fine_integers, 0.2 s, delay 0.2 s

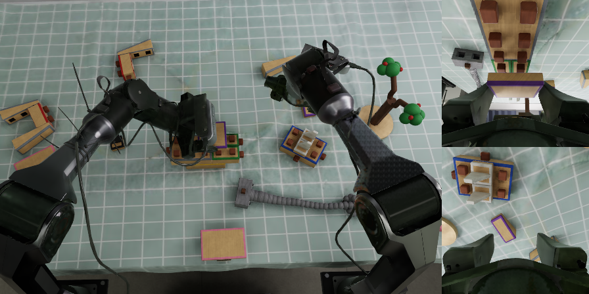R 407 -194 135, 29 -14 -95, 42 91 -1, 56. L 336 1 114, 1 -64 -77, 100 2 -1, 63. Camera 3 -12 856, 38 -1 -93, -3 -100 0
40747,-19374,13537,6046,27596,-1117,5636,33647,88,11355,17980,18442,-6579,6288

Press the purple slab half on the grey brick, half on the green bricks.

40756,-19378,13534,6043,27595,-1120,5670,32967,72,10426,18062,18299,-6764,2194
